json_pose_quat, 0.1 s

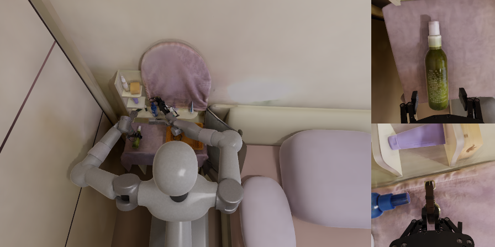R 623 181 275, 79 61 2, 8 -15 99, 11. L 429 341 86, 13 0 -99, -4 -100 0, 69. Camera -139 -28 1381, 47 1 -88, 5 -100 1
{"right": {"position": [0.623, 0.181, 0.275], "rotation": [0.259, 0.358, 0.600, 0.667], "gripper": 0.011}, "left": {"position": [0.429, 0.341, 0.086], "rotation": [0.001, 0.998, -0.022, 0.063], "gripper": 0.069}}

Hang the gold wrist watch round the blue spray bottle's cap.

{"right": {"position": [0.622, 0.181, 0.273], "rotation": [0.259, 0.357, 0.601, 0.667], "gripper": 0.000}, "left": {"position": [0.429, 0.340, 0.086]}}
